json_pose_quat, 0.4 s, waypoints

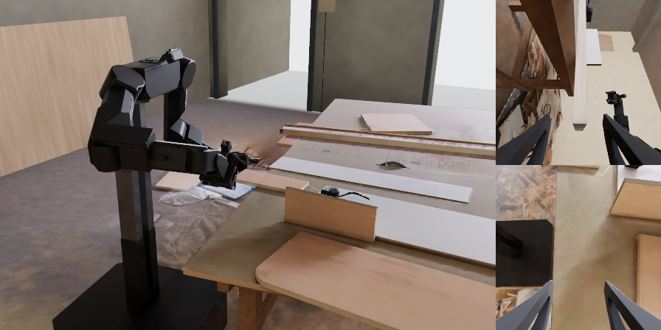R 412 -291 217, 3 68 -73, 100 -6 -1, 54. L 234 387 7, 71 -70 -3, 2 -2 100, 54. Camera 982 -1669 829, -32 88 -34, 94 34 0
{"right": {"position": [0.412, -0.291, 0.217], "rotation": [0.253, -0.677, -0.638, -0.264], "gripper": 0.054}, "left": {"position": [0.234, 0.387, 0.007], "rotation": [0.644, 0.662, 0.277, 0.267], "gripper": 0.054}}

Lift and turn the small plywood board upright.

{"right": {"gripper": 0.055}, "left": {"position": [0.281, 0.337, 0.008], "rotation": [0.648, 0.656, 0.281, 0.267], "gripper": 0.055}}
